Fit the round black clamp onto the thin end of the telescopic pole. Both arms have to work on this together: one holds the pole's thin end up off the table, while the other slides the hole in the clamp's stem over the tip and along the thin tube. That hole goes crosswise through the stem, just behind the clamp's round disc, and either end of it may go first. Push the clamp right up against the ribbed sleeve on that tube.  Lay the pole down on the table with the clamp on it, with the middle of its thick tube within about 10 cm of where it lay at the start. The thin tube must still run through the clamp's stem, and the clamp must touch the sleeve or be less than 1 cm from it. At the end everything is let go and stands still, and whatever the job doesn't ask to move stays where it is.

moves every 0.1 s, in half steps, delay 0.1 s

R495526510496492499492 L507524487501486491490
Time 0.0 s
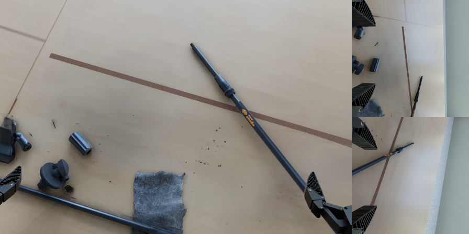C572 R581689285498558581600498503106e549678170 L413693296540560569588497452105e390648167

R491552518489482497492 L513550475503472484490
R488566521484478497486 L522568462502466479481e565458446
R488564523486478496490 L524568463501466477485e534450460
R486562523487478498486 L522572457499468477480
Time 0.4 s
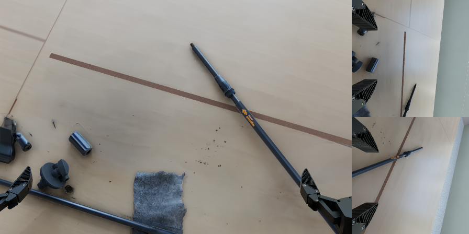C572 R580699289490564576599497515095e555677170 L415701293531553579595490470091e399645161

R488564521487480498490 L523570459502468479486
R488562523487480498487 L523570461502468479482e506484492
R488564523486478496491 L525572461502468479487e500498500
R491562524486478496487 L525570461502468479481
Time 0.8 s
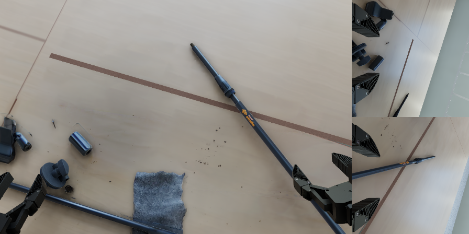C572 R577711293481571567595497530081e565674174 L418713286518546587597476493071e403640157

R490564522486480496490 L526570463501468477486
R490556522489482497486 L522560470502470480481e508530512
R491548518489484499490 L521552474502476485487e500530515
R494538514491486499494 L521542479502482487492
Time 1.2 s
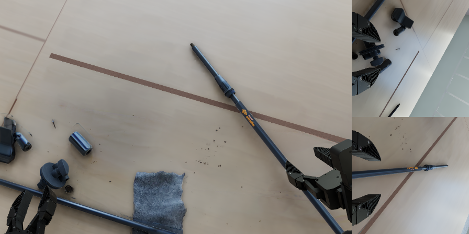C572 R575723298473577558590498544066e572672181 L421726280504543590592463514050e405644159

R499520509495492497500 L513524488501490491500
R498516507497494497492 L508520491500492494488e485516513
R496520508497494499492 L506518492502490493489e478520517
R496520508496494499494 L512520492500492494492
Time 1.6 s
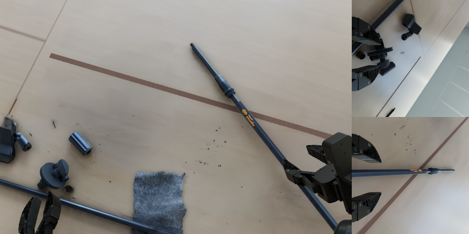C572 R574729300471580553587499550057e576671186 L423731277497541591587456522037e406648161

R500516506496494499500e513492515 L510518493501492496500
R500510506 L505514494501492496500e486518515
R499510504497496499500 L507512496501494496500e469518520
R497510503 L510510497
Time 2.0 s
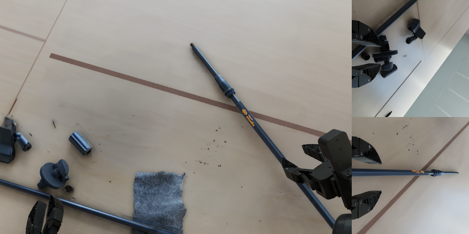C572 R574731301470581550585500552055e577671188 L424734275494542591584454527035e405651163

R499508504497496499500 L509510495501498496500
R499510504 L503510497501496496500
R501506504 L504508499501496497500e473518521
L504504499e467514523
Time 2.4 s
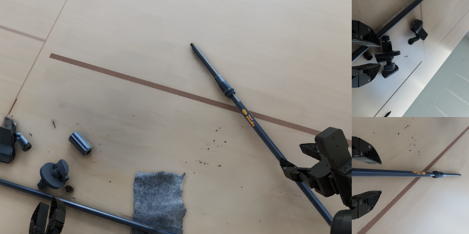C572 R573733301469582548584500554055e578670190 L424736274492541591583452529035e403653165

L509502501
L504502499
hold
hold
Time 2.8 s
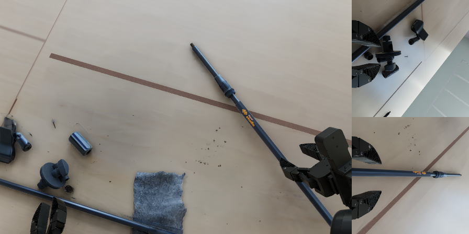C572 R573733301469582548584500554055e577671190 L425736274492541591583451529035e399655167

R489522504 L496508520
R479538507 L493514538501500497500
R475536501 L491508538e472530538
R485526505498500501492 L494508529e464526540
R490524507500500500492 L501508525
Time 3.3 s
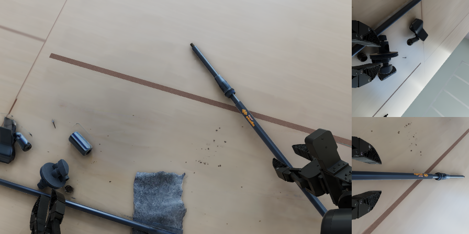C572 R570739302469582548584500554055e575672191 L423738280492541591582451529035e397658171

R490520509500500500494 L503508522502500499500
R493514504 L500506515
R494510506500500500489 L499504511502500499493e479512526
R495512506500500500490 L499504511500500500493e472512530
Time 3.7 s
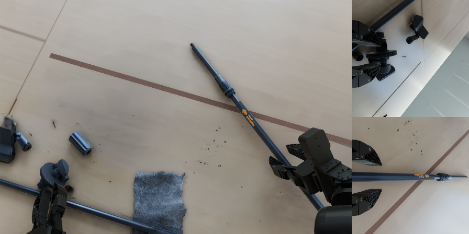C572 R569743304469582548584500554047e574673192 L423740284492540591582450529034e395662176

R495510506500500500492 L504504511500502500495
R497508505 L503504510
R495508506 L501504510
R495508506 L501504510
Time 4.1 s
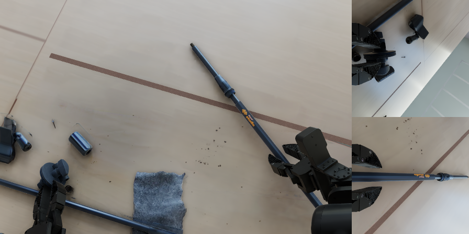C572 R568745305469582548584500554038e573674194 L423741285492540591582450529029e391663179

R497508505 L499504509e487508519
R499504503501500502462 L499502504500500500471e486506515
R500502500500500500462 L503500503500502500471
R500500500500500500473 L502500499500500500481
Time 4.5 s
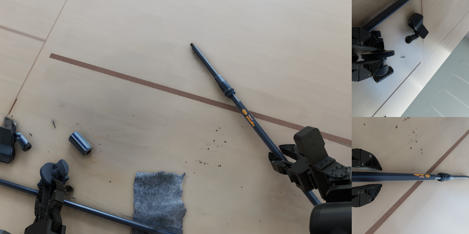C572 R567746306469582548584500554020e573674194 L423741287493540591582450528010e390664182

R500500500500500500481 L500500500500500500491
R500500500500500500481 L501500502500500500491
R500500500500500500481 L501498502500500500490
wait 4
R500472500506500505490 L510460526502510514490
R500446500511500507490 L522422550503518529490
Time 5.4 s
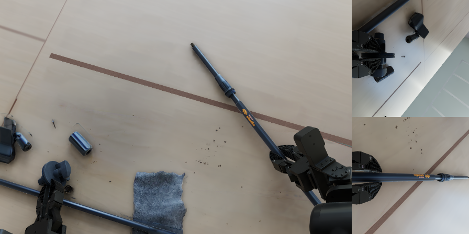C572 R567745305468581549584500554020e573674193 L424739288494540591585454526010e387663183

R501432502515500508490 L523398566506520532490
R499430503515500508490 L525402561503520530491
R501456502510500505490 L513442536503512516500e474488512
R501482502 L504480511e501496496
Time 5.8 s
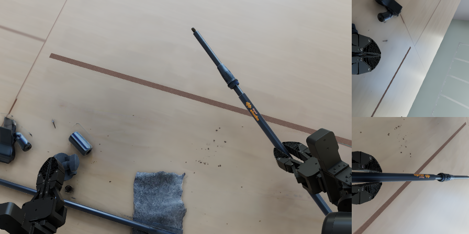C572 R567733306464575556584500554020e573674189 L429721300498536593595471513000e378661188

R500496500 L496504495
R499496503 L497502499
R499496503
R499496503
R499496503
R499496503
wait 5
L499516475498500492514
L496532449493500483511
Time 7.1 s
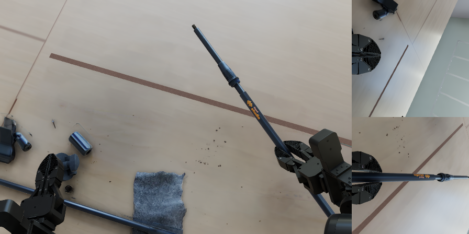C572 R567733306464575556584500554020e573673188 L428722299499536593594468513002e378659186

L496530455492498488509
L498526459493500490514
L498526459494500487512
L496530455494500489509e505486477
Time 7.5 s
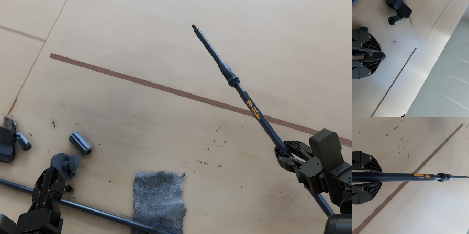C572 R567733306464575556584500554020e573673188 L427727291502541591591461516016e379657183

L500516475498500492500
L498514480496498495513
L498510480496500493512
L499514477496500493509
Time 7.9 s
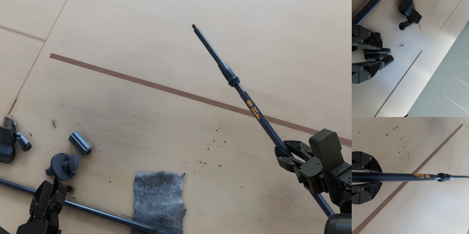C572 R567733306464575556584500554020e573673188 L427731285504543590588456517027e379655181

L500510481
L502508485499500496500
L502508487
L501506489499500496500
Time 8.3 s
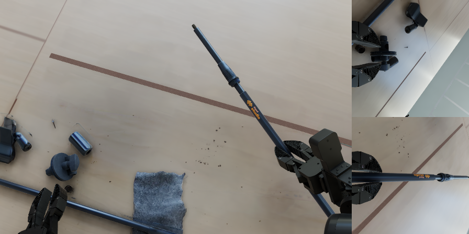C572 R567733306464575556584500554020e573673188 L427733282505544590587454518033e379654180

L501506489
L501506489499500496500
L501506489
L502502493
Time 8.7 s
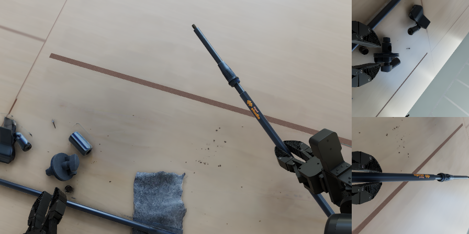C572 R567733306464575556584500554020e573673188 L426734280506545589586452518033e379654179

hold
hold
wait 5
L502512520502498499500
L503522537502496499500
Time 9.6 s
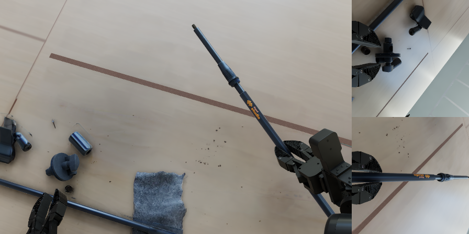C572 R567733306464575556584500554020e573673188 L426736280506545589586452519033e380655180

L504518539504496499500
L502512533
L501512529
L500510527
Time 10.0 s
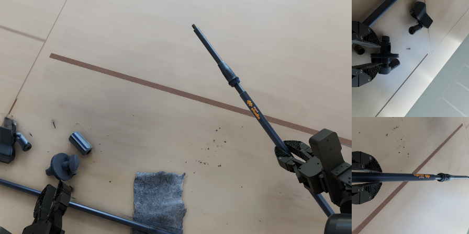C572 R567733306464575556584500554020e573673188 L427739286504544590585451520033e383659182

L498506520
L499506517503498501494
L498506515501500502494e511510503
L498504515
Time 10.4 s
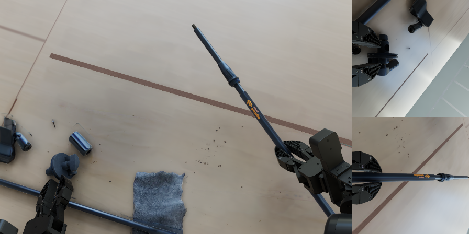C572 R567733306464575556584500554020e573673188 L428741289504544590585451520030e384662183

L497500516
L500502515
L498504515
L498504513
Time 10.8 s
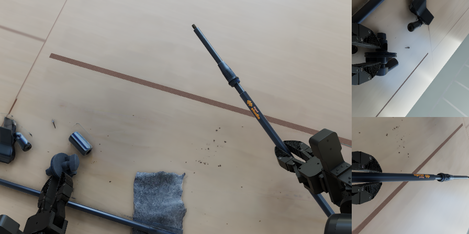C572 R567733306464575556584500554020e573673188 L428741291504544590585451519028e385663184

L497502509502498499472
L497500505502498499472
L497500503500500500482
L499500503500500500491
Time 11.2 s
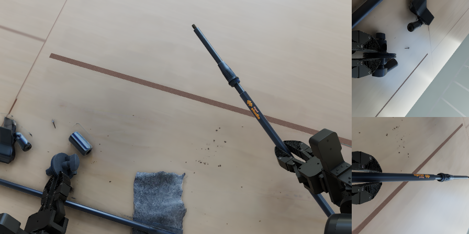C572 R567733306464575556584500554020e573673188 L428742292504543590585451520010e385663185

L499498503500500500491
L499500503500500500490
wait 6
L510460526502510514490
L521420552505518528490
L523396566510520531490
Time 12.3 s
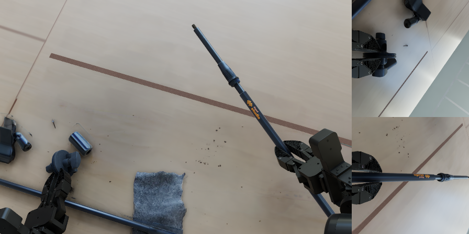C572 R567733306464575556584500554020e573673188 L429735297505543590591461514010e381662188

L527398565509522529490
L517436541505514517490
L507472515503504503490e499498498
Le510502486
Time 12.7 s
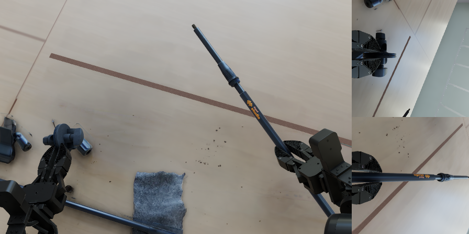C572 R567733306464575556584500554020e573673188 L432722305508541591596473503010e373660194

hold
hold
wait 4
R495500497498498501490 L506498519504508513490
R489500497 L513496536506516527490
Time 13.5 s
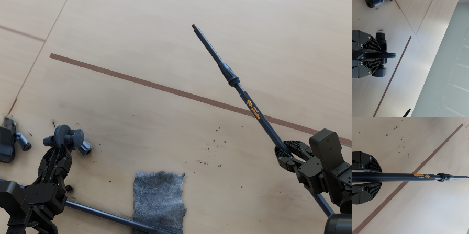C572 R567733306464575556584500554020e573673188 L433722305509541591597474503010e374660194

R487500498500496500490 L517494547506520532490
R486502496 L519494547505522530490
R488504495 L519490548507522529490
R486504494500498500490 L517492547508520531490
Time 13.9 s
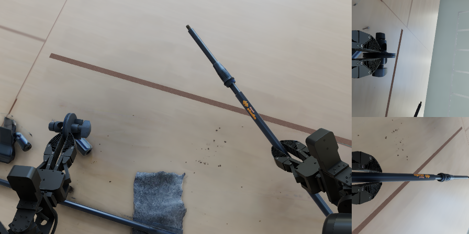C572 R565732306463574556583500556020e573673188 L436722315514540591599499486010e370662204

R486504494498496501490 L517492547506520532490
R486504494 L519492547505520530490
R486504496499496498490 L519488548507520529490e496508547
R486502496 L521490546507522529490
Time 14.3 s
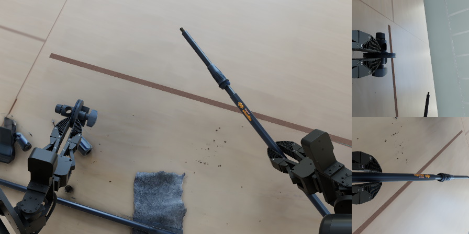C572 R562732305461574554582500558020e573674188 L440721324518540590593522472010e368663215

R486504494 L518492545505520530490
R487504493498498501490 L517492547506520532490
R486506494 L519490548508522531490
R486504494498496501490 L519490547508522531490
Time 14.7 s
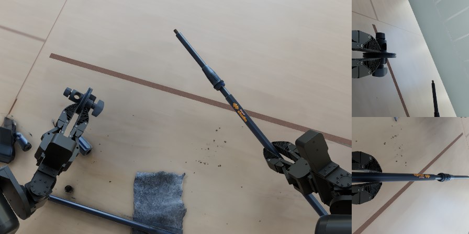C572 R559732305461575554581500559020e572674188 L443720331521541589583541461010e368663224

R486502496 L516494545506520532490
R486502496 L517494547505520530490
R486502496500496500490 L517492547507520529490
R486504494 L515492548508520531490
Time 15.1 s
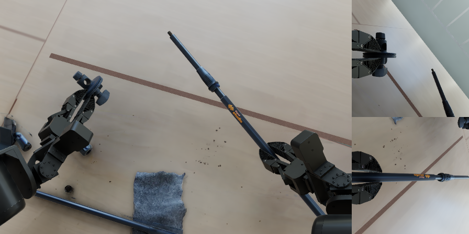C572 R556732304459574553579500561020e572674188 L447719341526543586562561451010e369663237

R487504493 L514494546506520532490
R487504493500496500490 L515494548506520532490
R486506494 L515494548506520532490
R486506494 L515494548508520531490
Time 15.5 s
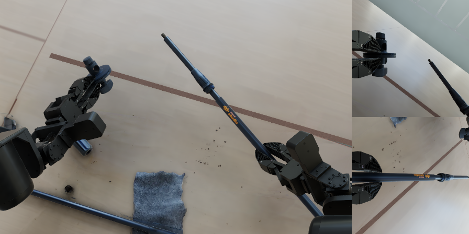C572 R554732304458574553578500562020e572674187 L450719348529546584541573446010e370661246

R486504494497498499490 L513492548508520531491
R486504494 L512494546506520532490
R486504496498496501490 L511492547506518532490
R488502495 L511492549508518531490
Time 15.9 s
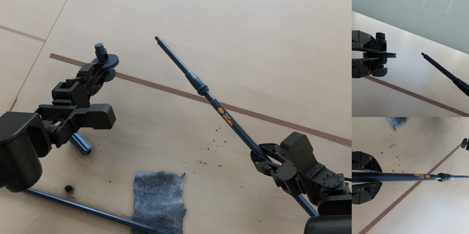C572 R551733303457575551577500564020e572674187 L454718358531550581512582445010e374658258

R488502495500496500490 L513494548508520531490
R486502496 L515494548506520532490
R486504494 L516496545506520532490
R486504494500496500490 L518498543508520531490e525492534
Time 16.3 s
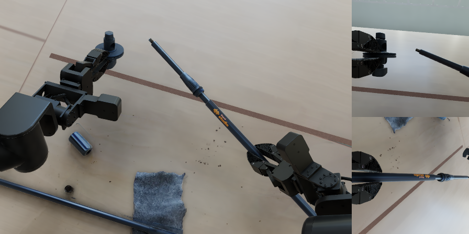C572 R549732303456574551576500565020e572674187 L457718366531553579488584448010e377655266

R486506494 L521510540507518529490e530500530
R487504493 L523518535506514525490
R492504494 L520514525503512518490
R494504495 L516512518502508514490
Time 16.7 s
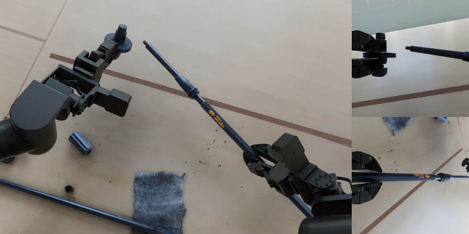C572 R547732303455574550575500567020e572674187 L462721372530556577465582454010e383655272

R497506497 L510512518502506514490
R499506496 L512510513503506510490
R499504496 L508508512502504508490
R499504496 L505506509502502506490
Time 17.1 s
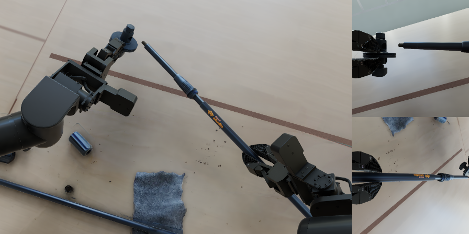C572 R546732302455574550574500567020e571674187 L465723374530558576456579457010e387655275

R499504496 L507504508502502506490
R499504498 L505504509502502506490
L505504509501502504490
L502504508501502504490
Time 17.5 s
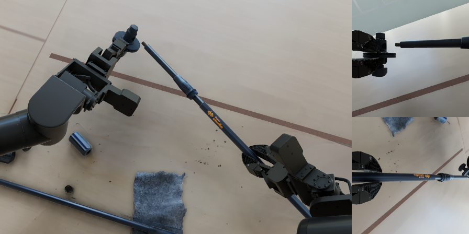C572 R546733302455574550575500567020e571674187 L467725375529558576452578459010e389655276

L502502508501502504490
L500500506
L497498505
L497498503
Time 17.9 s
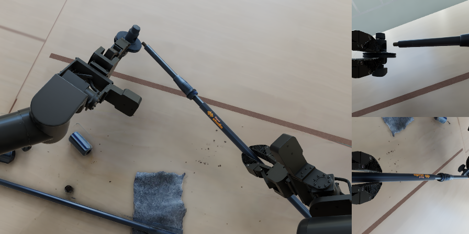C572 R546733302455574550575500567020e571674187 L467726376529559575450577459010e390655277

L497498503
L497498503
L497498503
L497498503
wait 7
L513502496
L527506492501502502490
L537508484
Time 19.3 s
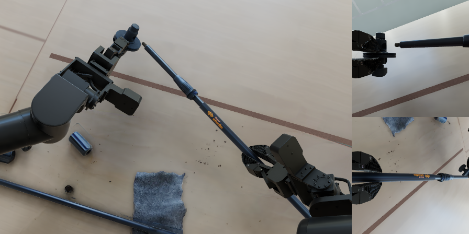C572 R546733302455574550575500567020e571674187 L469726376529558576450577460010e391656277

L530506482
L524504482
L523504478
L523506474
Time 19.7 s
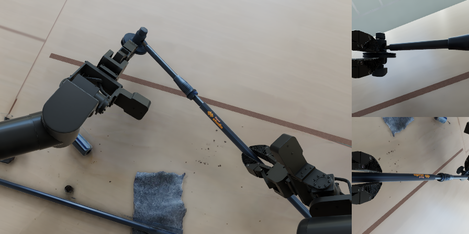C572 R546733302455574550575500567020e571674187 L473726374529558576450577461010e393657277

L525506471
L537508457
L548508445
L556508438
